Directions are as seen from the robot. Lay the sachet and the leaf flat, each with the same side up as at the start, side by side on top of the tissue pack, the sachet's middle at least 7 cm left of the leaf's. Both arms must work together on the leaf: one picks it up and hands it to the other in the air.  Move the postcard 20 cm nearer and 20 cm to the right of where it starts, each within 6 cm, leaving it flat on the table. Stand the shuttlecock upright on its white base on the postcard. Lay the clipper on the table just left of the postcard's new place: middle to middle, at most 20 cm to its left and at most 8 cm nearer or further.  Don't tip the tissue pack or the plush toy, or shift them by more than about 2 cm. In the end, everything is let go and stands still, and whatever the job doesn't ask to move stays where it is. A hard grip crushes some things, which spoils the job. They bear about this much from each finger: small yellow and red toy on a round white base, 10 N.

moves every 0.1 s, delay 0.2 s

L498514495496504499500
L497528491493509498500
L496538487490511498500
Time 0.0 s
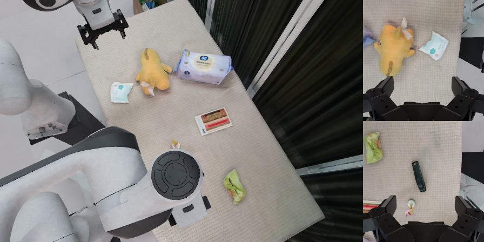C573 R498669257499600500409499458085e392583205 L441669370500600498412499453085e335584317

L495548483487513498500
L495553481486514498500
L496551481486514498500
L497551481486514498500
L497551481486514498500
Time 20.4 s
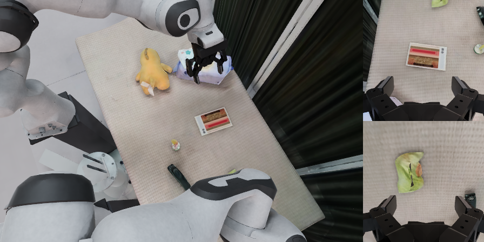C573 R548715249485594531410501456085e460586230 L527692349523586455411499454085e411588338

R524532505506499503500 L497503506504500502500
R518524504505500502500 L497502506504501502500
R513521506504500502500 L498501505503501502500
R508518507503500501500 L499500504
R506516508503500501500 L500499502
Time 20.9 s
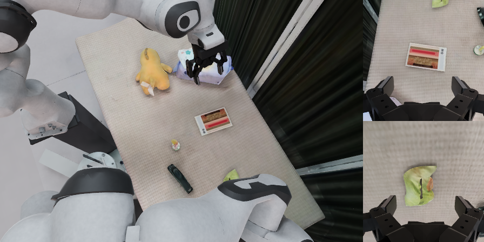C573 R554725248483592535410500456085e471593233 L526693349522587456411499454085e410588338

R505515508503500501500
R505515507
R506516505
R506516505
R507516504
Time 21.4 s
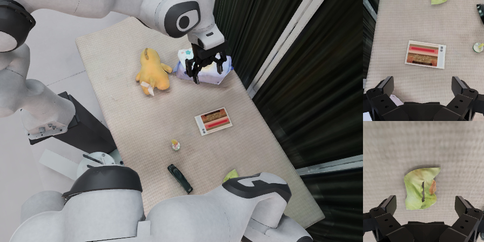C573 R555728250481591536411499455085e474595234 L526692350521588457411499454085e410588338

R507514504
R507511503
R507509502
R507507502
R507506502
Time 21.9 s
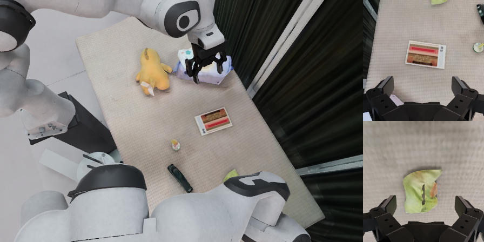C573 R554731251480591536411498455085e476597234 L526692350521588457411499454085e410588338

R506506501
R504505501
R502504501
hold
hold
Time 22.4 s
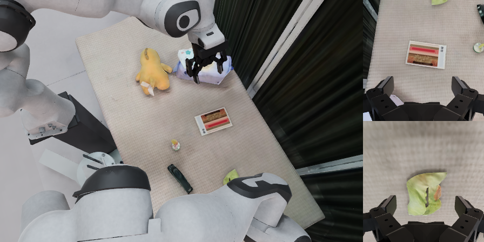C573 R556733251481591537410500456085e477598234 L526692350521588457411499454085e410588338

R499498500
R499497500
R499498499
R499498499
R499498499
R499498499
R499498499
R499498499
R499498499
R499498499
R498498500
R498498500
R498499500
R498500500
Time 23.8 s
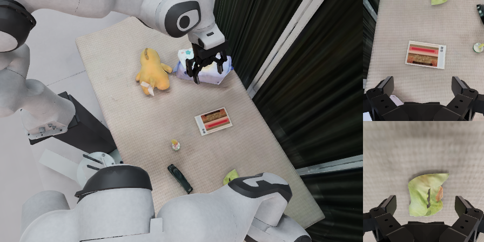C573 R557733252482591538410500456085e478599234 L526692350521588457411499454085e410588338

R497500500
R497500500
R496506502
R496510504
R496513505
R498514506
R500515507
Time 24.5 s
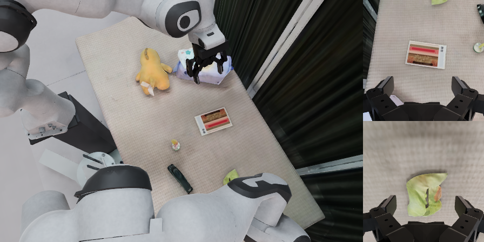C573 R556734252481591538410500456085e478599234 L526692350521588457411499454085e411588338

R501517507
R502517507
R502517507
R502517507
R503514506
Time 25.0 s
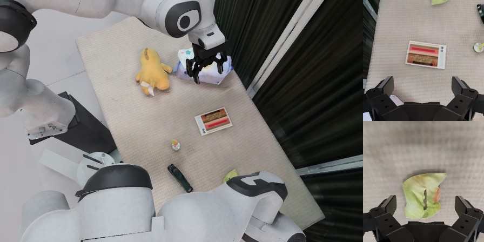C573 R554736253481591538410499456085e478599234 L526692350521588457411499454085e411588338

R503512505
R504510504
R504508503
R504508503
R504508503
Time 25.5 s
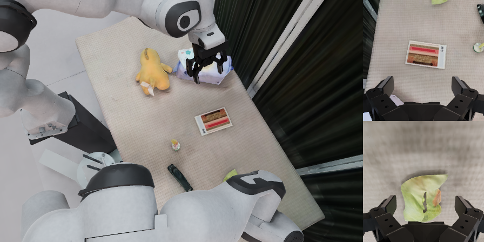C573 R554738254481591538410499456085e479600235 L526692350521588457411499454085e411588338

R504508503500499499466
R503506503500499499466
R503504502500499500466
R504501501500499500481
R501500500500499500493
R501500500500499500493
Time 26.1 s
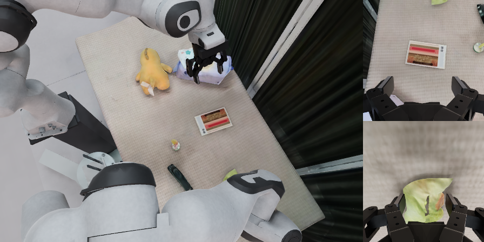C573 R554739254482591538410501455058e479601235 L526692350521588457411499454085e411588338

R501499500500500500493
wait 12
R499488501500500501460
R498476503
R494470515
R489466527
R484466536
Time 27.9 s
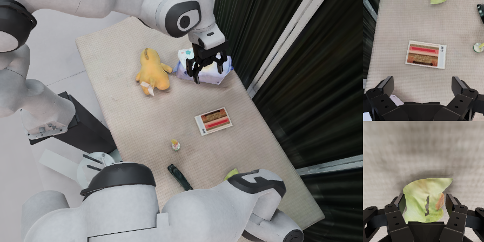C573 R556738255482591538411502455058e479600236 L526692350521588457411499454085e411588338

R479470542
R475474543497498501490
R474478541497498501490
R477483529497499501490
R478484527496499501490
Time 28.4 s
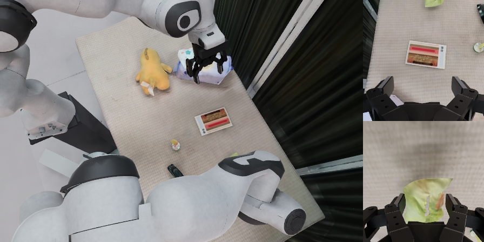C573 R554728271482590540411502455058e474596238 L526692350521588457411499454085e411588338

R479484527496499500490
R479482531496499500490
R481484525496499500490
R480483527496499500490
R480483528496500499490
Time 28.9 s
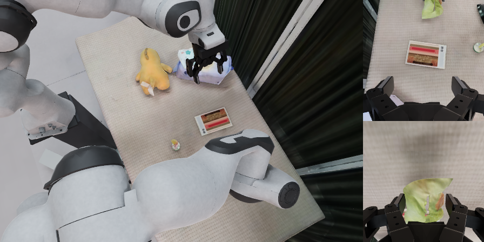C573 R549724286481590540411502454058e470594241 L526692350521588457411499454085e411588338

R480482531497500499490
R482484525497500499490
R482483527496499500490
R483483528496499500490
R483482532496499499490
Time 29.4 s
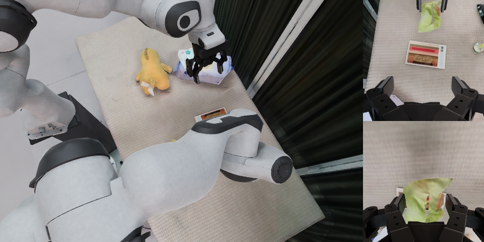C573 R545719300481590540411502454058e466593244 L526692350521588457411499454085e411588338

R487484527497499499490
R487483529497499499490
R488483530497500499490
R488482533496500499490
R489484528496500499490
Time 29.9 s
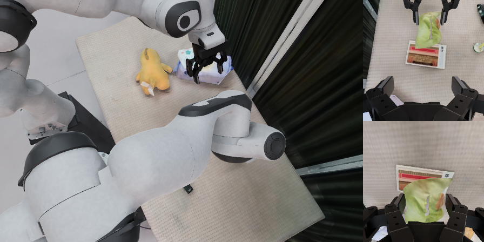C573 R540715313480589540412501453058e463592247 L526692350521588457411499454085e411588338

R490485525496499498490
R492487520497499498490
R494489516497499498490
R495491512497500499490
R496492509496500499490
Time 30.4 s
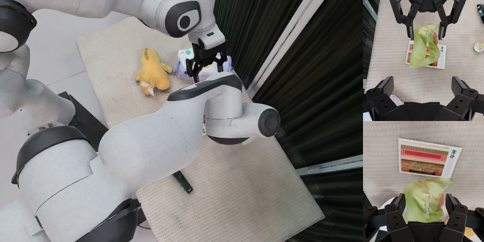C573 R536710326480589540412501453058e461592250 L526692350521588457411499454085e411588338

R496494507496500499490
R497495506496500499490
R497496505496499499490
R497496505496499499490
R497496505496499499490
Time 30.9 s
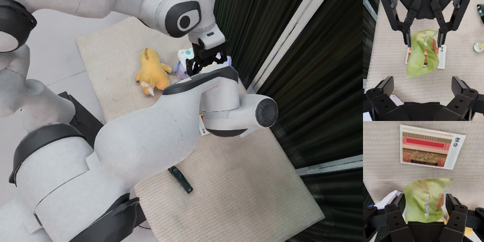C573 R535708331480589540412501453058e461592251 L526692350521588457411499454085e411588338

R498497503496500499490
R499499501497500499490
R499500498497500499490
R500500497497500499490
R500500496497500499490
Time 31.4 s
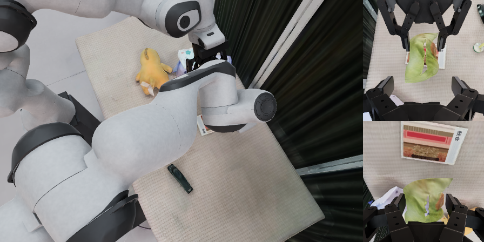C573 R534706334480590540412502453058e460592251 L526692350521588457411499454085e411588338

R500500496497500499490
R500500497497500499490
hold
hold
hold
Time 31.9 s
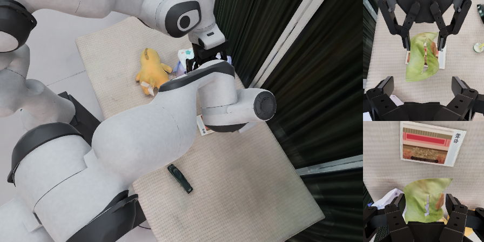C573 R534707333481590538412501453058e460592251 L526692350521588457411499454085e411588338

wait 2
L502510495
L505519490
L507528486
L509533486502501499500
L510533489
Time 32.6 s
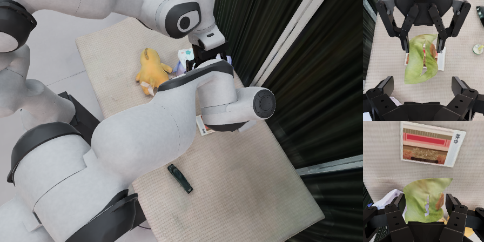C573 R534707333481591537412501453058e460592252 L526693348521588456411498454085e411588338

L510531492
L509527495
L509523497
L508520498
L508518498
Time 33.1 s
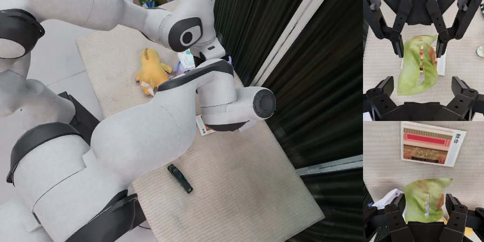C573 R534706333481591537412501453058e460592251 L527701343520588457411498454085e414590336

L508518498
L509518497
L509519497
L509517498
L508515500
